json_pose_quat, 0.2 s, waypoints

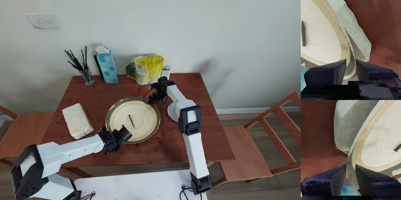R 509 -89 92, 15 58 -80, -68 65 35, 16. L 272 122 90, 58 21 -79, -72 59 -37, 17. Camera -71 -67 831, 63 -3 -77, -5 -100 0
{"right": {"position": [0.509, -0.089, 0.092], "rotation": [0.183, -0.326, 0.890, 0.261], "gripper": 0.016}, "left": {"position": [0.272, 0.122, 0.090], "rotation": [0.323, -0.450, 0.831, -0.050], "gripper": 0.017}}

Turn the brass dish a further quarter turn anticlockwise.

{"right": {"position": [0.512, -0.084, 0.090], "rotation": [0.189, -0.336, 0.884, 0.263], "gripper": 0.037}, "left": {"position": [0.269, 0.128, 0.090], "rotation": [0.325, -0.446, 0.833, -0.038], "gripper": 0.037}}
